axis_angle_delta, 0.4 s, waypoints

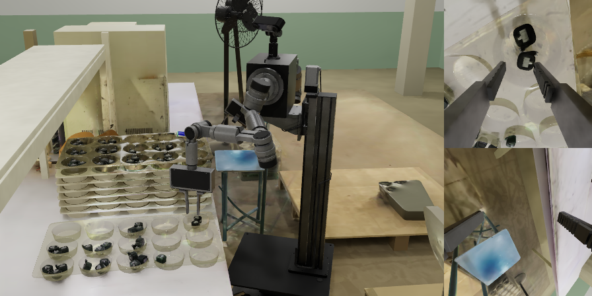R 394 -408 58, 55 -1 -84, 84 -2 55, 92. L 264 608 72, 0 0 -100, -100 1 0, 35. Base. Head 59 43. Camera -270 2158 921, 25 -91 -34, -96 -26 0

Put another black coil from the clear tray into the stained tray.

right position: 0.0 0.0 0.0
left position: -1.0 -0.1 -1.0; rotation: -0.80 0.26 -0.54 0.6; gripper: 3.4
base: 0.0 0.0 0.2
